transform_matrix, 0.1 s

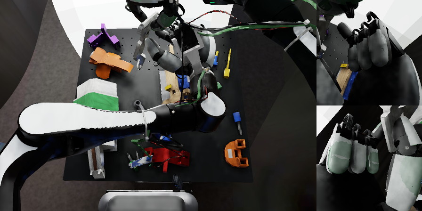R 548 42 229, -29 38 -88, -51 -84 -19, 9, tips 41 88 66, 43 57 73, 23 76 1, 39 72 -12, 53 71 -25. L 533 29 197, 33 90 -29, 86 -42 -29, 33, tips 33 -102 76, 36 -47 84, 15 -76 10, 30 -76 -4, 44 -76 -15. Camera 144 0 700, 39 3 -92, 2 -100 -3
right matrix: 0.809 -0.515 -0.285 0.548 -0.399 -0.836 0.378 0.042 -0.433 -0.192 -0.881 0.229; gripper: 0.009; thumb: 0.041 0.088 0.066; index: 0.043 0.057 0.073; middle: 0.023 0.076 0.001; ring: 0.039 0.072 -0.012; little: 0.053 0.071 -0.025
left matrix: 0.385 0.860 0.335 0.533 0.155 -0.418 0.895 0.029 0.910 -0.292 -0.295 0.197; gripper: 0.033; thumb: 0.033 -0.102 0.076; index: 0.036 -0.047 0.084; middle: 0.015 -0.076 0.010; ring: 0.030 -0.076 -0.004; little: 0.044 -0.076 -0.015

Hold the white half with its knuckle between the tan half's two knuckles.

right matrix: 0.809 -0.515 -0.285 0.548 -0.398 -0.836 0.378 0.042 -0.433 -0.192 -0.881 0.229; gripper: 0.000
left matrix: 0.385 0.860 0.336 0.532 0.155 -0.419 0.895 0.025 0.910 -0.292 -0.295 0.199; gripper: 0.039; thumb: 0.033 -0.101 0.076; index: 0.036 -0.047 0.083
